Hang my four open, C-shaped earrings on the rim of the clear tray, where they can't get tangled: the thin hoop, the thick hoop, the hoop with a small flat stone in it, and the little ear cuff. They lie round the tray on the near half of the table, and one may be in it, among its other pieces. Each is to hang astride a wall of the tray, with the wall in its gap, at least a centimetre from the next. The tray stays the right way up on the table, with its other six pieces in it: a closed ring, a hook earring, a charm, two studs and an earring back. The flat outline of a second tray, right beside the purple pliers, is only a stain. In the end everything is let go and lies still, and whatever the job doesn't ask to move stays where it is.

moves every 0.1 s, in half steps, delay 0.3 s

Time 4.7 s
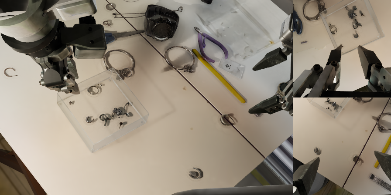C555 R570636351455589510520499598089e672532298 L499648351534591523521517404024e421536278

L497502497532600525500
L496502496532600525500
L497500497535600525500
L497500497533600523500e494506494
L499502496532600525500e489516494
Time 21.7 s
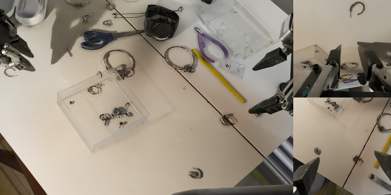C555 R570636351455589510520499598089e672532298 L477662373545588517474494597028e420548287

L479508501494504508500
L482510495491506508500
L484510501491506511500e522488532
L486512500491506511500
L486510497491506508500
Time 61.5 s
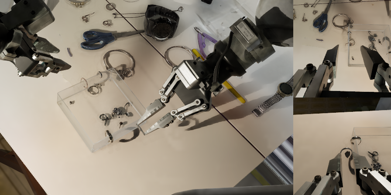C555 R528660343435563458438488577020e649571338 L491644361558569544562498422036e409561256

R489498505494500503500e480494511
R489500505491500505500e477498514
R489502508484500507500
R487506510480500508500
R487506510483502508500
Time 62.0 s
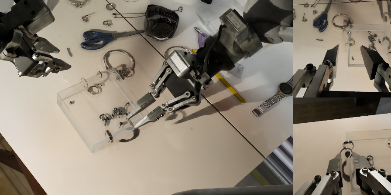C555 R524660345432555452439493579020e643575342 L491644361558569544562498422036e409561256

R491504505491502503500
R494500503e489494505
R496496501e491488505
hold
hold
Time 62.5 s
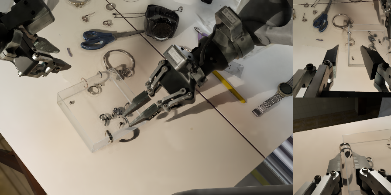C555 R523661346430547447440499580020e640578343 L491644361558569544562498422036e409561256

R496496501
R497498500
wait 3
R499500501500498503500
R499504501
R500512500
R501514499e487492507
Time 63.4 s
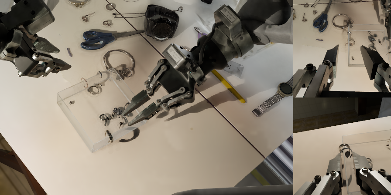C555 R523661347429547447439498579020e638577344 L491644361558569544562498422036e409561256

R501514499e486486508
R504516502
R501516501
R501514501
R501516499
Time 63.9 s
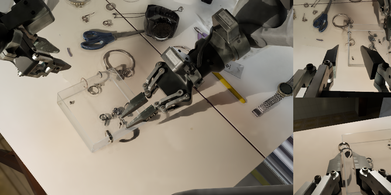C555 R522663347429547447439498579020e636577345 L491644361558569544562498422036e409561256

R503518500e489494505
R503514500e487490507
R504510499
R501504501
R501502501500500500516
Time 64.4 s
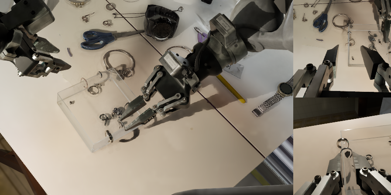C555 R522667347429547447439498579020e634577346 L491644361558569544562498422036e409561256

R501500501500500500516
R501500501500500500513
R501500499500500500505
R501500499
hold
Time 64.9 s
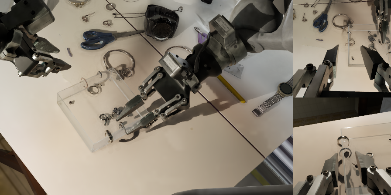C555 R522667347429547447439498579034e634576346 L491644361558569544562498422036e409561256

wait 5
R500490500
R500480500
R500466503
R500458500
R515436524510500490500
R530420546516500479500
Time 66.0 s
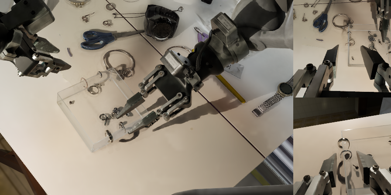C555 R523664347429547447439499579035e635572345 L491644361558569544562498422036e409561256

R535420560520500478500
R536436555520498478500
R522468532512498486500
R505486511
hold
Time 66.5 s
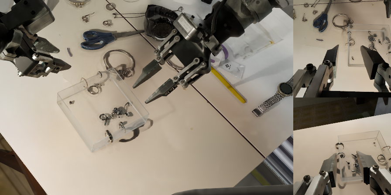C555 R530648356438563453439499579035e638560343 L491644361558569544562498422036e409561256

hold
hold
hold
hold
hold
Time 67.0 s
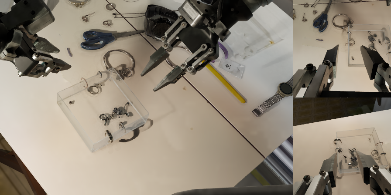C555 R530646358439565455439498579035e638556343 L491644361558569544562498422036e409561256

hold
hold
hold
hold
hold
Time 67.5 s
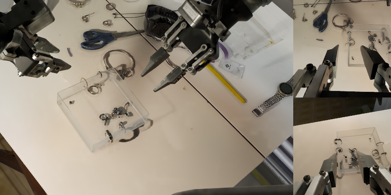C555 R530646358439565454439498579035e638556343 L491644361558569544562498422036e409561256

hold
hold
hold
hold
hold
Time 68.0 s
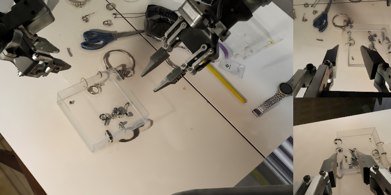C555 R530646358439565454439498579035e638556343 L491644361558569544562498422036e409561256

done
